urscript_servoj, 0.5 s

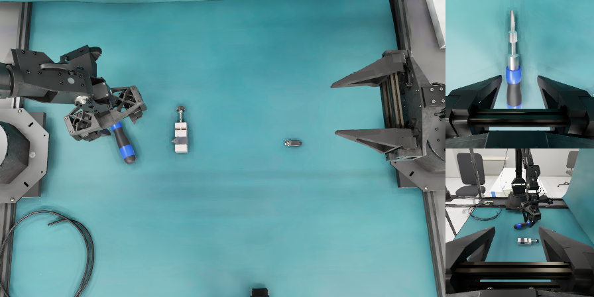R joints -1 -55 68 -1 -11 0, 0 -178 293, 0 100 -4, 100 0 1, 64. L joints 15 -3 49 -3 43 -97, 60 215 27, -2 -3 -100, 41 -91 2, 53. Camera -153 -2 784, 20 -1 -98, -3 -100 0
servoj([-0.0197, -0.9542, 1.1893, -0.0103, -0.1980, 0.0019]) # right
rq_move(0) # right
servoj([0.2646, -0.0442, 0.8485, -0.0443, 0.7497, -1.6970]) # left
rq_move(43) # left

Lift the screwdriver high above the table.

servoj([0.2636, -0.0298, 0.8648, -0.0490, 0.7427, -1.6941]) # left
rq_move(46) # left
